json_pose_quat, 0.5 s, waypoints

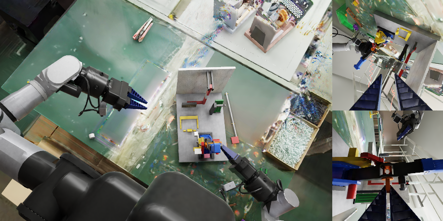R 350 -64 156, 19 98 2, -3 -1 100, 8. L 316 240 229, 19 -83 -52, 72 48 -50, 27. Camera 118 25 1130, 24 15 -96, 53 -85 0
{"right": {"position": [0.350, -0.064, 0.156], "rotation": [0.075, 0.057, 0.699, 0.709], "gripper": 0.008}, "left": {"position": [0.316, 0.240, 0.229], "rotation": [0.273, 0.307, 0.815, -0.409], "gripper": 0.027}}

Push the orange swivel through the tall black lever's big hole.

{"right": {"position": [0.349, -0.063, 0.155], "rotation": [0.073, 0.057, 0.699, 0.709], "gripper": 0.020}, "left": {"position": [0.315, 0.240, 0.229], "rotation": [0.272, 0.307, 0.815, -0.408], "gripper": 0.028}}
